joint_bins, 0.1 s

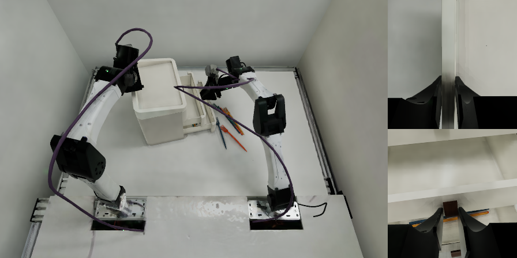R joints 15 144 126 -48 -72 -64, 483 -22 118, -12 95 -29, 99 12 -1, 18. L joints -14 94 96 -50 -20 -20, 415 254 262, 69 18 -70, 25 -97 0, 15. Camera -175 12 950, 50 0 -87, 1 -100 0

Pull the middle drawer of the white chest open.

127 127 126 130 128 129 0 128 128 128 128 128 128 0
